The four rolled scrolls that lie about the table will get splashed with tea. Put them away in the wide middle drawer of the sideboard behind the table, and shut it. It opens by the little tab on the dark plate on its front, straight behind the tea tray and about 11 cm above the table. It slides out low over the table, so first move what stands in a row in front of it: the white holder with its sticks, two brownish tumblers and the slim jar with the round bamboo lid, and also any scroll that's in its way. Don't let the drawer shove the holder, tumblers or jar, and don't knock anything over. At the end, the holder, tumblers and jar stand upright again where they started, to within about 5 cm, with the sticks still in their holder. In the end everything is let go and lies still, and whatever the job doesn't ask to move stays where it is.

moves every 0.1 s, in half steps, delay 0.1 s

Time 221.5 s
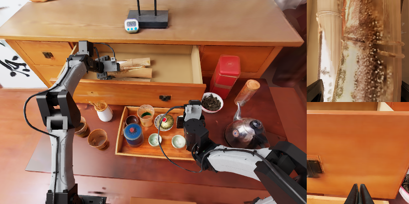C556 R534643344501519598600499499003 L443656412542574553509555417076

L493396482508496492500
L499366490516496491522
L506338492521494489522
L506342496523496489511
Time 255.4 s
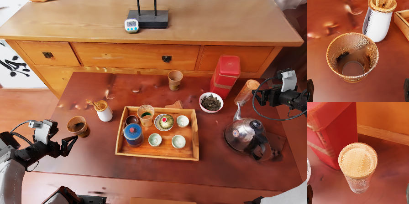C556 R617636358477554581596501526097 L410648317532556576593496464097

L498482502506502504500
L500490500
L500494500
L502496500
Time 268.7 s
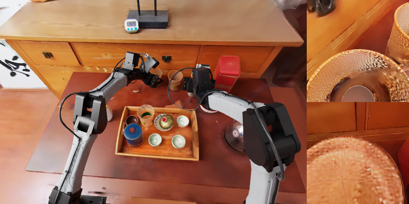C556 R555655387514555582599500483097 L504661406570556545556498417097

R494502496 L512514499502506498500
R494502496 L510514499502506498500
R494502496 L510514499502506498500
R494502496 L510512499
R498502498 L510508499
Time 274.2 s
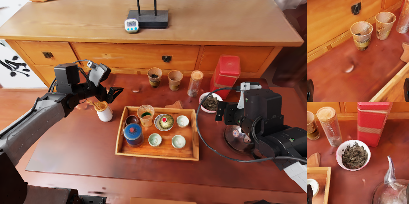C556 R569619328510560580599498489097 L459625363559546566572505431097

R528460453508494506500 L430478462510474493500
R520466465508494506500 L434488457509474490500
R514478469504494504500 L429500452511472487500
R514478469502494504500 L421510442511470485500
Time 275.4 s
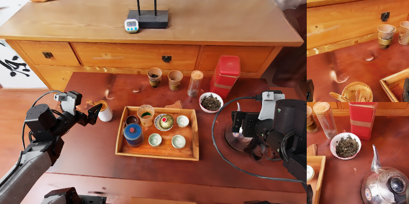C556 R577614316508561579600498492097 L436629343541525588590503457097

R502482496506500504500 L485506483504492492500
R502482494506500506500 L485512481502492492500
R502482496506500506500 L483510483504492492500
R502482496506500506500 L483510483504490492500
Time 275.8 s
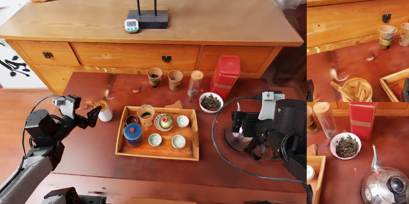C556 R577614316508561579600498492097 L435631341540522589591502459097

R502482496506500504500 L485510483502492492500
R504482496506500504500 L487504487502492494500
R504482496506500504500 L488500491502494494500
R502482496506500504500 L488498493500494496500
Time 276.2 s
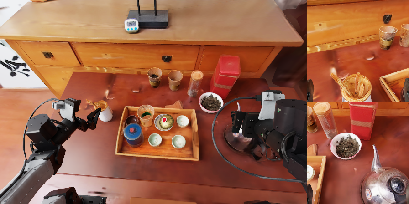C556 R577614316508561579600498492097 L435632340539520590592501460097

R502482496506500504500 L488498495500494496500
R502482496506500504500 L488498495500494496500
R502482494506500504500 L488498495500494496500
R502482496506500504500 L488498495500494496500
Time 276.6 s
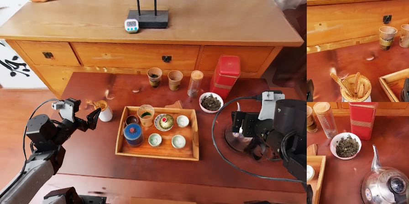C556 R577614316507561579600498492097 L435632340539520590592500460097

R502482496506500504500 L488498495500494498500
R502484496506500504500 L488498495502494498500
R502484496506500504500 L488498495502494498500
R504484496504500504500 L488498495502494498500
R504484496504500504500 L488500495500494498500
R502484496506500504500 L488500495500494498500
R502482498506500504500 L488498495500494498500
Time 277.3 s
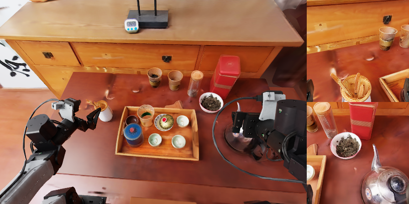C556 R577614315507561579600498492097 L435632340539519590592500460097

R502484498506500504500 L488498495500494498500
R502482498506500504500 L488498495500494498500
R502482498506500502500 L488498495502494498500
R502482498506500502500 L488498495502494498500
R502482498506500502500 L490500495
R502482498506500504500 L490500497
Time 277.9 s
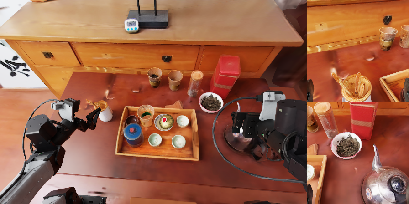C556 R577614315507561579600499492097 L434632339539519590592500460097

R502482498506500504500 L490500497
R502484498506500502500 L490500497
R502482498506500502500 L490500497
R502484498506502502500 L490500497
R502482498506500504500 L490500497
R502484498506500504500 L490520503498498498500
R502484498506500504500 L490540509498502498500
R502482498506500502500 L495572516494506498500
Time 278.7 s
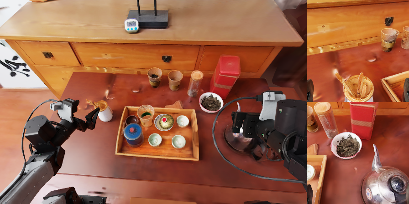C556 R577614315507561579600499492097 L433632340538517591592501462097

R502482498506500502500 L501594516490510499500
R502482498506500502500 L505580510490510499500
R502482498506500502500 L508572504492510498500
R502482498506500504500 L510560503498510500500
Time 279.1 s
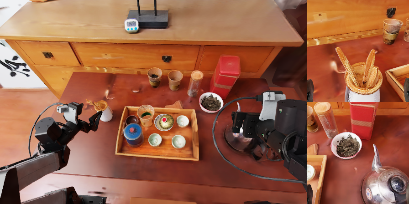C556 R577614315507561579600499492097 L432643343540519590591498459097

R502484498506500502500 L514564507496508500500
R502484498 L516562509494508500500
R502484498 L521550515496506502500
R502486498 L527540521498506502500
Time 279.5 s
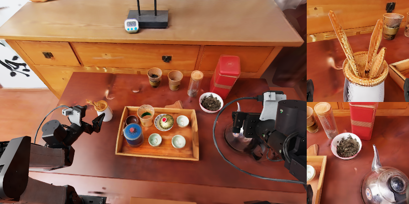C556 R577614315507560579600499492097 L433652345542518589590498457097

R500486500 L523524519
R500486500 L515512527
R500486500 L512502535
R500486500 L514500537
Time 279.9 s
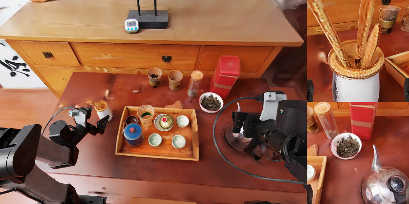C556 R577614315507560579600499492097 L436657346545520587589497454097

R500486500 L509502528
R500486500 L507500526
R502488500 L509498528
R502490500 L512498531
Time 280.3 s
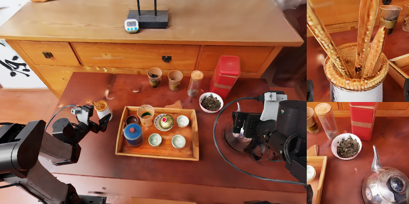C556 R577613315507560580600499492097 L438658349545520587589498454097

R502492502 L509498528
R500492502 L505498522
R500492502 L505498516
R500492502 L505498516
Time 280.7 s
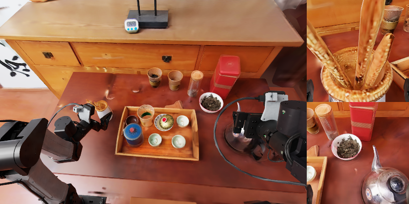C556 R577613315507559580600499492097 L438658351545520587589499454097

R500492502 L505498514
R500492502 L505496514502500500495
R500494502 L505496514502500500495
R500494502 L505496514502500500491
R500494502 L505496514502500500491
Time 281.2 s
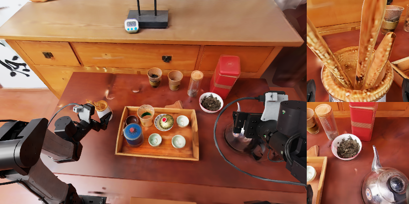C556 R577613315507559580600499492097 L438658351545520587589498454092

R500494502 L505496514502500500491
R500494502 L505498512502500500491
R500494500 L502502506500498500491
R500494500 L500500504500498500491
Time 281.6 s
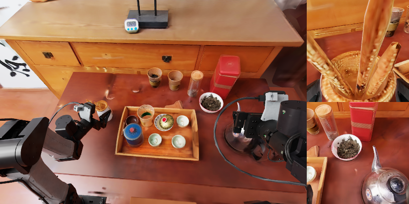C556 R577613315507559580600499492097 L439657352545519587589499454078

R500496500 L500500502500498500491
R500496500 L500498502500500500491
R500496500 L502498502500500500491
R500496500 L500498502502500500491
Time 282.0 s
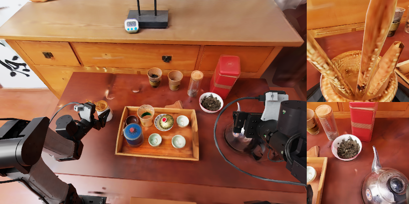C556 R577613315507559580600499492097 L439658352545519587589498455066

R500496500 L500498502502500500491
L500500502500500500491
R500496500 L500500502500500500495
L500498502500500500495
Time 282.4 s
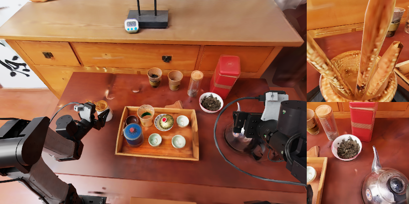C556 R577613315506559580600499492097 L439658352545519587589498455060

L500494502500500500495
L500490502500500500506
L500490502
L500490500
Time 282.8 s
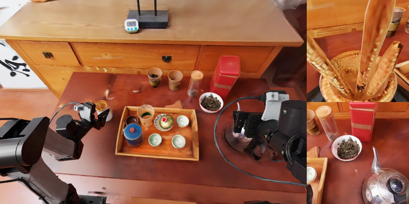C556 R577612315506559581600500492097 L439658353545519587589498455060

L500490500
L502490500
L502490500
L500490500
L500490500
L502490500
L502490500
L500490500
L500490500
L500490500
L502490500
L502490500
L500490500
L502490500
L502490500
L500490500
L500490500
L502490500
L502490500
L502490500
L500490500
L500490500
L502490500
L502472500
L502454500
L504426504
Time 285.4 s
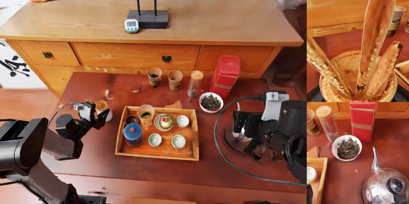C556 R577612315506559581600500492097 L439658352545522587589497455060

L509400510510500501500
L520366531518498503500
L528348547522498503500
L537366560522494503500
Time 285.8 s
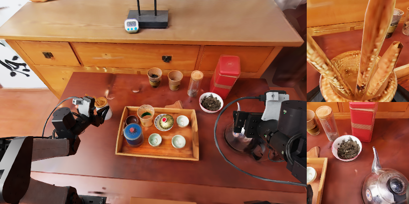C556 R577612315506559581600500492097 L441649353545527585589494455060

L539392566520492501500
L539418564514490501500
L538448568510488499500
L538470574508486500500
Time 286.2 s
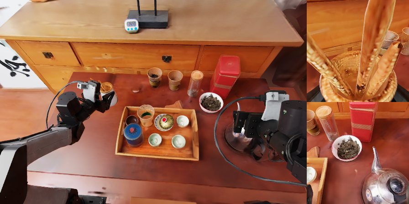C556 R577612315506559581600500492097 L450636363544522587589498455060

L542484578506486500500
L525478555508488500500
L523474557510488499500
L527476563512488499500
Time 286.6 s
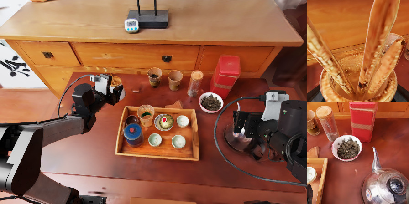C556 R577612315506559581600500492097 L457638372540525588591498459060

L542484576512490497500
L546496574510490497500
L544502572510490497500
L540504570510488497500
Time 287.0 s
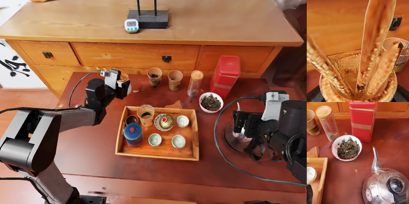C556 R577612315506559581600500492097 L464642383537524590592499462060

L535512564510488497500
L531518558510490497500
L522514547510492497500
L514514535508494498500
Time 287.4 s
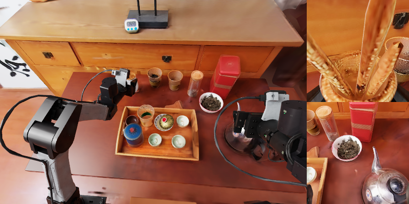C556 R577612315506559581600500492097 L471651392534524591594499465060

L509506528510494497500
L507502524510496497500
L507490518510496497500
L505488514510498497500
